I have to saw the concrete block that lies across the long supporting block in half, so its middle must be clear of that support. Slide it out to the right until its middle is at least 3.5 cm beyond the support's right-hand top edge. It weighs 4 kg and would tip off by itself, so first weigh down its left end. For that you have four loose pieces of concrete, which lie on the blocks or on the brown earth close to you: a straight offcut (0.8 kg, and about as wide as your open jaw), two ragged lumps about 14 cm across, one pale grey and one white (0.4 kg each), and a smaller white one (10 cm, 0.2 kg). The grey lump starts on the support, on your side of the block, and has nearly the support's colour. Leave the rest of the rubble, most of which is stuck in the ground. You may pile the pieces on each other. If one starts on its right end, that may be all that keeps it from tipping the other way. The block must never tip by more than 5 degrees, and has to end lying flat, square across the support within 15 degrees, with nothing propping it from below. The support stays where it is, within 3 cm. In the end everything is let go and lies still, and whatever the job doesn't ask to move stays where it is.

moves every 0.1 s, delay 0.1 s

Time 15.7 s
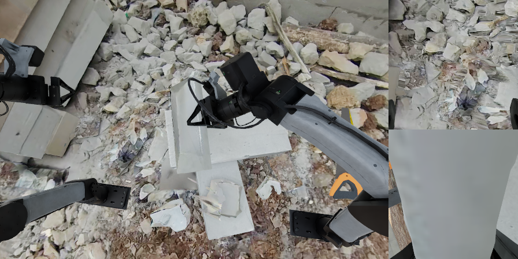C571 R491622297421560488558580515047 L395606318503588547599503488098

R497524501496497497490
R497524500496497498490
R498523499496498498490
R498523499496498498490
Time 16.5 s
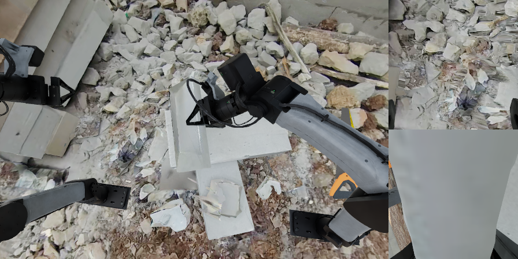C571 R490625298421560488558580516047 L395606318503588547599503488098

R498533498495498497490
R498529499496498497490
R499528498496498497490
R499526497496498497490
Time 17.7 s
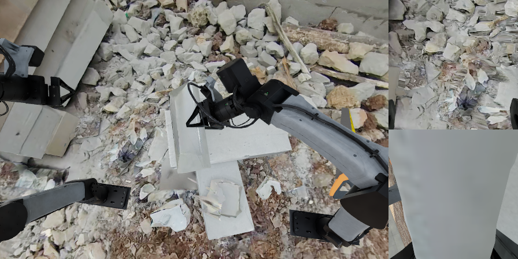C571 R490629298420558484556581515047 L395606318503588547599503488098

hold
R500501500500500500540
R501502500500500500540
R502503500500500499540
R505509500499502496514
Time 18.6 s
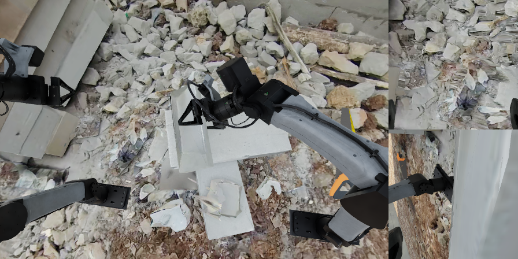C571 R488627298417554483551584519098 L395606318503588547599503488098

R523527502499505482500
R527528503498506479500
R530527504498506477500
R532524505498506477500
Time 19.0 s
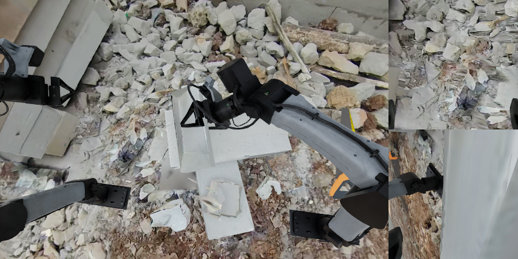C571 R491629298421560484556580520098 L395606318503588547599503488098

R538516505498506479500
R545510505498506480500
R553508496497510480500
R557505487497515480500
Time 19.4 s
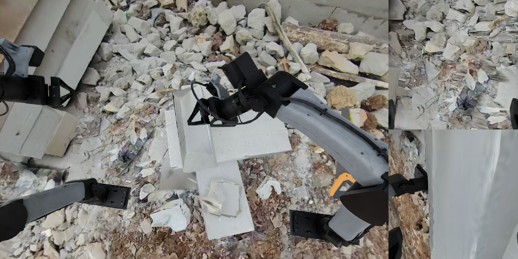C571 R499628301426566488564575520098 L395606318503588547599503488098

R559508473496519479500
R560514467495523478500
R550521475494522479500
R548528478493524478500
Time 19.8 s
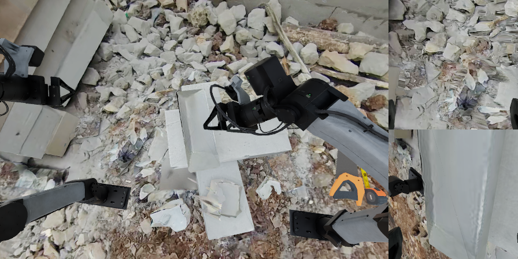C571 R512624292429571498570570511098 L395606318503588547599503488098

R548533478493525478500
R548535476492524478500
R550531473494525478500
R551529474495526477500
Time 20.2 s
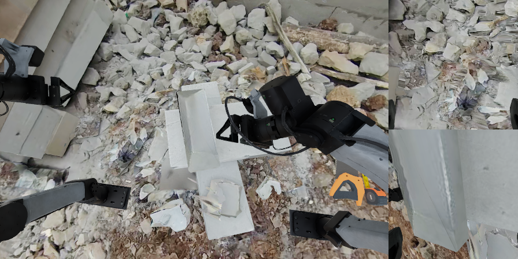C571 R519627286435575505576566500098 L395606318503588547599503488098

R547530477495524478500
R549533476495526477500
R551538475494529475500
R547537479494525477500
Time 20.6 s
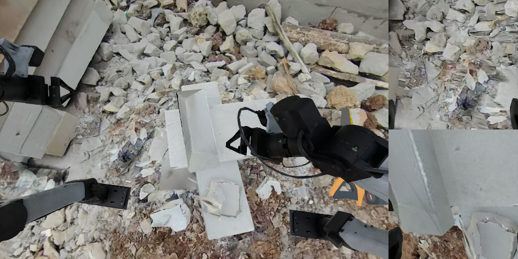C571 R526630277442580514579560487098 L395606318503588547599503488098

R548537479495527477500
R551540477496529475500
R548539478496526476500
R550540479497526476500
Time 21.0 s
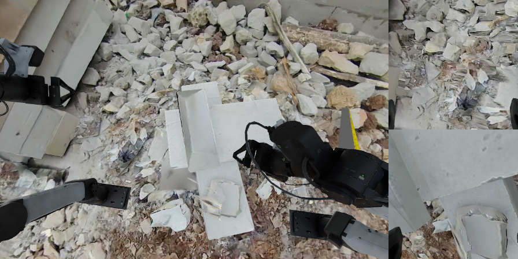C571 R531635269450585519581553474098 L395606318503588547599503488098

R554543480498527475500
R556546479498527474500
R556547479499525474500
R558548483500526474500
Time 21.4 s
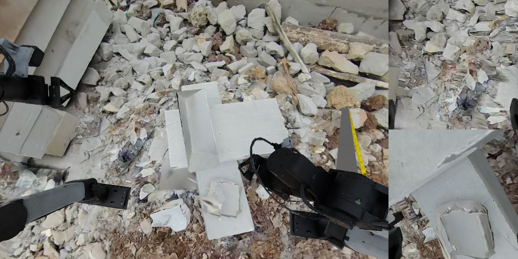C571 R536643261460589523580546461098 L395606318503588547599503488098

R561551483500525473500
R554538491501521476500
R553537496502520476500
R553540498502519475500
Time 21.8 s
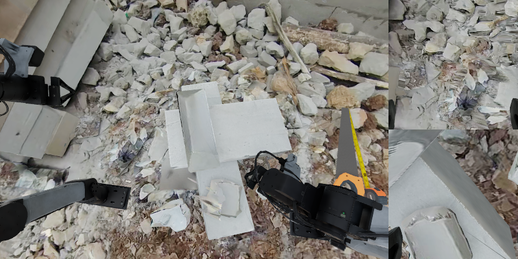C571 R542653256472593524578537449098 L395606318503588547599503488098

R557550494501519472500
R553541496501515474500
R551541500501515474500
R551541504501515474500
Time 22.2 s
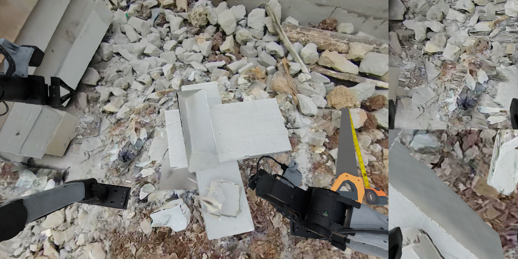C571 R547665253483596522575527439098 L395606318503588547599503488098

R554547504500515473500
R553539503501513474500
R551531504501512476500
R549526504502511477500
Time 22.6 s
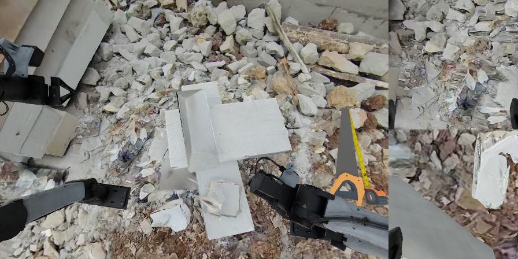C571 R550675253492598518573519434098 L395606318503588547599503488098

R551527503501510477500
R552525500500509476500
R550520499500508477500
R548517498500508478500
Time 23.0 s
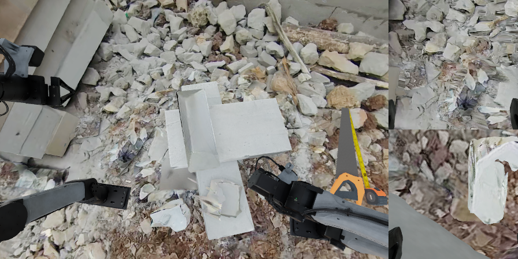C571 R552681255496599517570515430098 L395606318503588547599503488098

R549516497500507478500
R550515496500507477500
R550515495499507477500
R550515494499507477500
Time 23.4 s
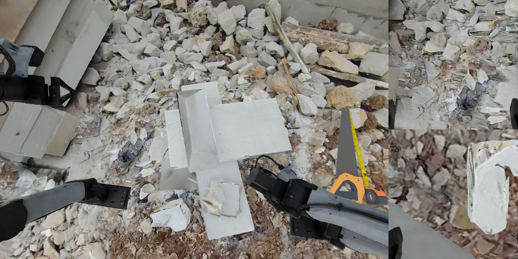C571 R553684255497599516568514428098 L395606318503588547599503488098

R550512494499506477500
R549510493500505478500
R547507493500505478500
R548506493500505478500
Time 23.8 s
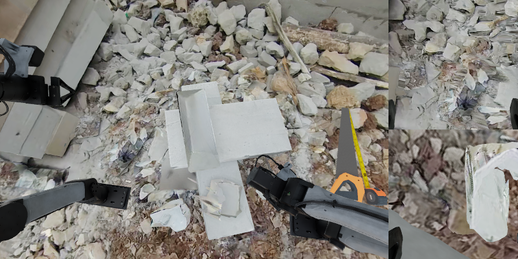C571 R553685256498599516567513427098 L395606318503588547599503488098

R548506493500505478500
R548506492500505478500
R545505493500504479500
R539501495500503482500
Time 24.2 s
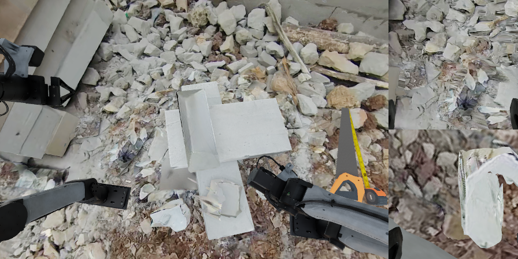C571 R557687255504599515566509425098 L395606318503588547599503488098

R531499497501501485500
R525498498501500488500
R519498497500500491500
R512498497499500494500
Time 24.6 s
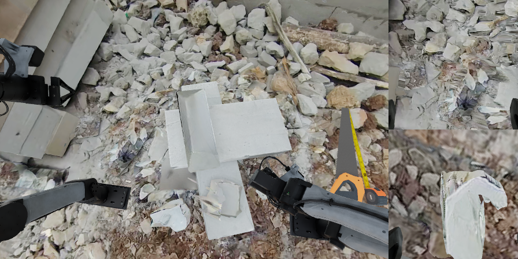C571 R563687255514598516565504424098 L395606318503588547599503488098

R507499497499500496500
R503499498
hold
R497500500
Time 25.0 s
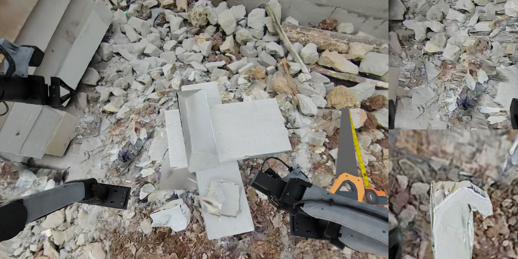C571 R566687254518597516565500424098 L395606318503588547599503488098

R497500500
R496500501
R496500501
R496500501
R496499501
R496499501
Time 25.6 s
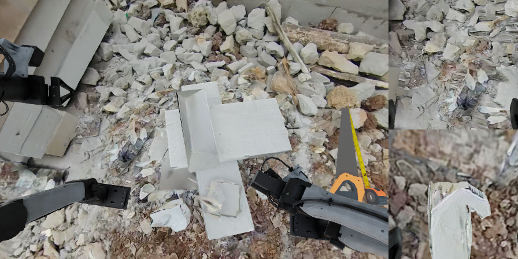C571 R565687254518597515565500424098 L395606318503588547599503488098

R497499501
R497500501
R498500500
R498500500
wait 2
R501506500500500501488
R504511500500501501488
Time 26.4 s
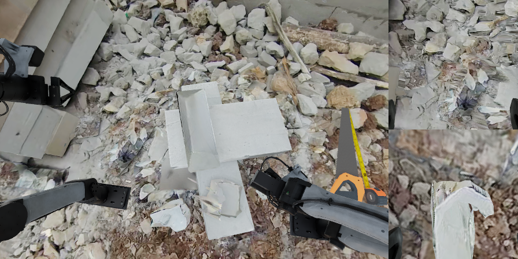C571 R565687255517597516565501424093 L395606318503588547599503488098

R507520499499502500493
R511525497
R509520498
R505517499
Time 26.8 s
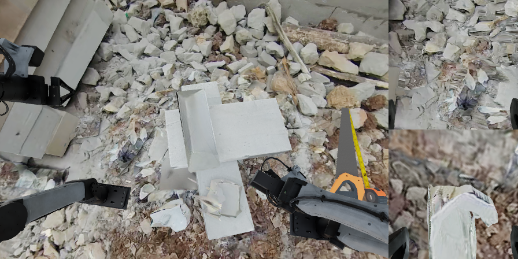C571 R567692254519597515564500423087 L395606318503588547599503488098

R502515500
R504516499
R505512498
R504510498
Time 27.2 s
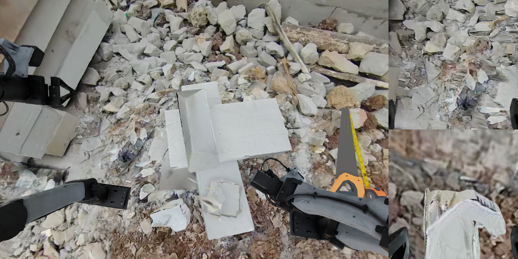C571 R566696255517597516563501422087 L395606318503588547599503488098

R504510498
R506512497
R508513496
R507511497
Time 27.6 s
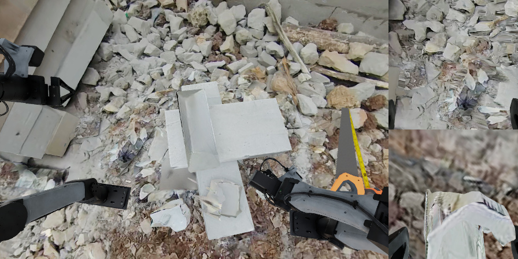C571 R566698255517597516563502422087 L395606318503588547599503488098

R506508497
R506505497
R506503496
R507503496
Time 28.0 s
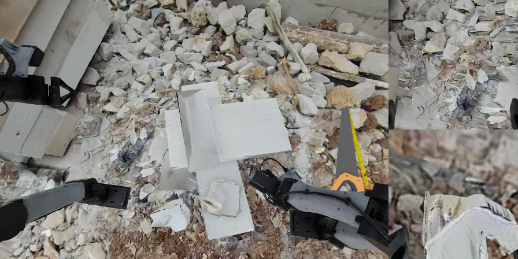C571 R565700256516597517563503422087 L395606318503588547599503488098

R508503495
R507503496
R505502497
R502501499
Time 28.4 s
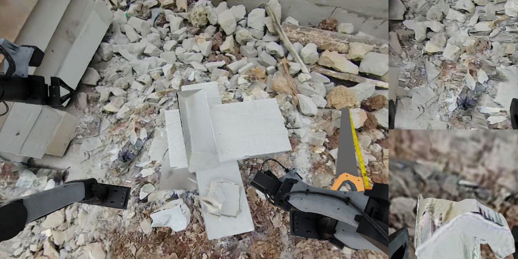C571 R567700255517597515563501423087 L395606318503588547599503488098

hold
hold
hold
R500500500500501500460
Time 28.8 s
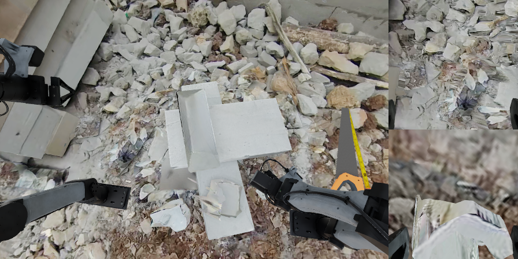C571 R567700255517597515564501423087 L395606318503588547599503488098

R500500500500501500460
R500500500500501500460
R500500499500501500460
R500500500500501500460
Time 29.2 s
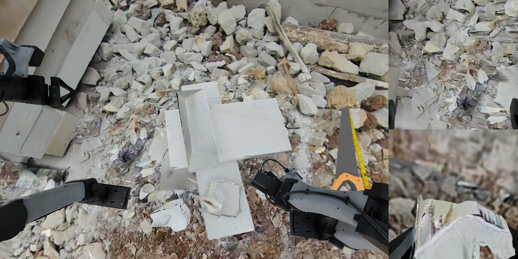C571 R567700255517597515564501423073 L395606318503588547599503488098

hold
R500491499
R499481499
R497465499501500500490
R492450501504499501490
R484438505508496502490
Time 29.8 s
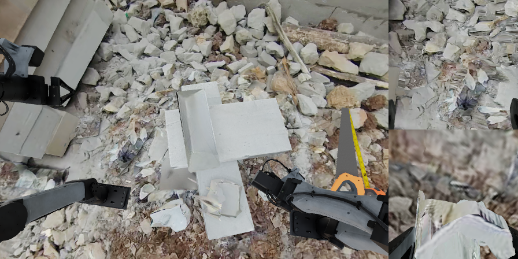C571 R566691255515597516564503423073 L395606318503588547599503488098

R483432504511494500490
R487429504512491498490
R490427505514489497490
R492427507513486497490
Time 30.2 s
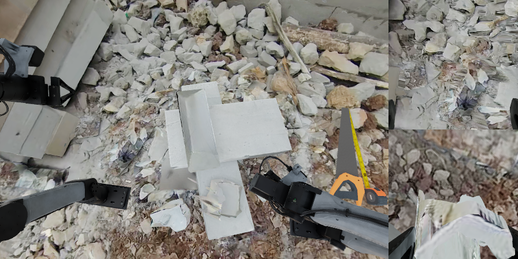C571 R558671255509596526571512431073 L395606318503588547599503488098

R490427509511482497490
R486430512509478497490
R483432515507474497490
R478436517507471497490
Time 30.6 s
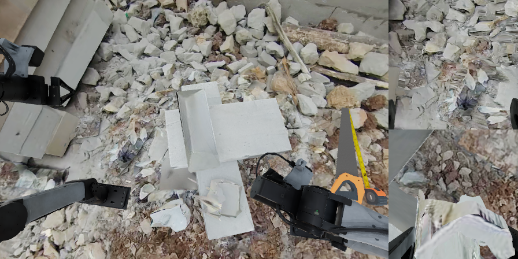C571 R552654258504595532581516443073 L395606318503588547599503488098

R475439519506470498490
R471444521506470498490
R468447522506470498490
R464450521506469499490
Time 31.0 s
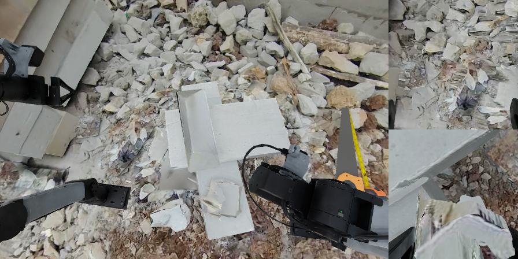C571 R543637264496593536593516468073 L395606318503588547599503488098

R462450519506469500490
R461454518506469501490
R460458518507469502490
R460465517506469502490
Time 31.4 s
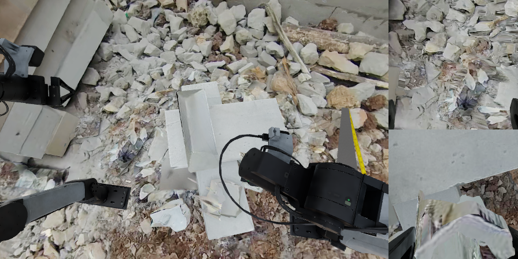C571 R532625270487592536599516495073 L395606318503588547599503488098

R459469517506469502490
R456474517506469502490
R454477517507469502490
R453480518507470502490
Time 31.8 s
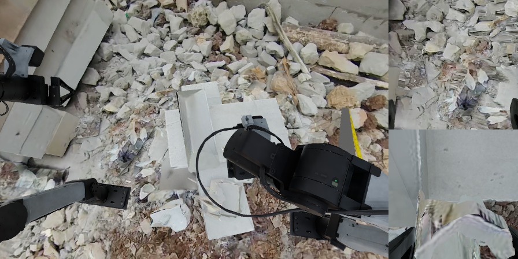C571 R520621275479592533596514523073 L395606318503588547599503488098

R451482518507470502490
R463483514506477503490
R463485513505479503490
R465486512505480503490
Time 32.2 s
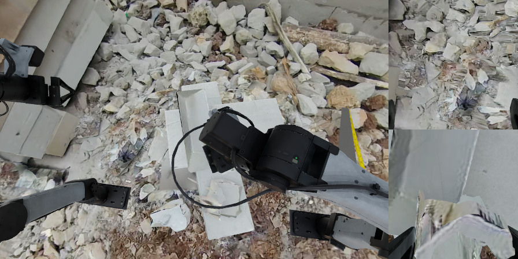C571 R508622279475593528589510545073 L395606318503588547599503488098

R462486514505481504490
R468493511503484503490
R476496508501488502490
R481496506501490502490
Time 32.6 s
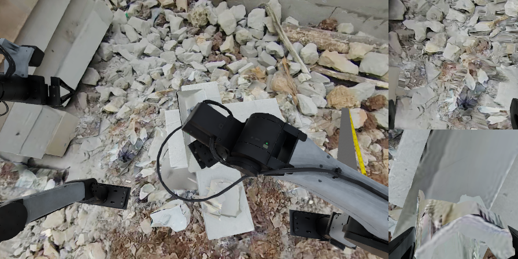C571 R499624283474593524582508557073 L395606318503588547599503488098

R484494505501492503490
R487493504501494503490
R489492503500496504490
R489492504500497504490
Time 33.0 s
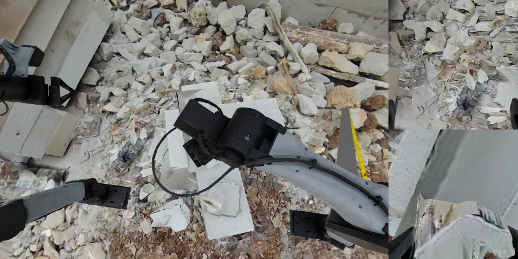C571 R497627284476595520579507561073 L395606318503588547599503488098

R489494504499497504490
R489495504499497503490
R490495503500498503490
R491495502501498503490
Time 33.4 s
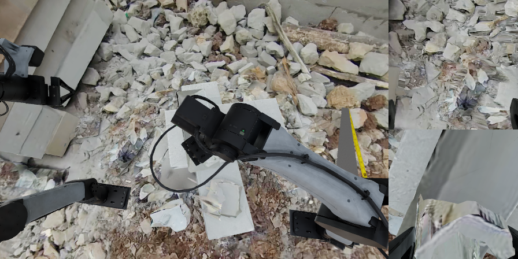C571 R496627284476596518579508561073 L395606318503588547599503488098

R492496502501498504490
R491496502501498504490
R491496502501498504490
R491496502502498504490
R492496502502498504490
R492496502502498504490
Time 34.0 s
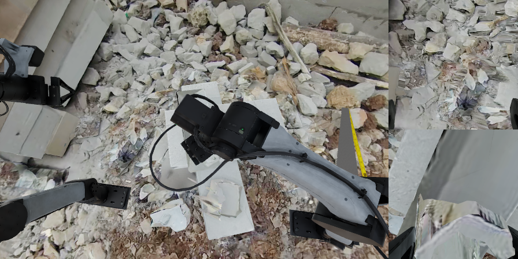C571 R496627284476595518578509562073 L395606318503588547599503488098

R493496501501499503490
R496496501
R498497500
R499496500
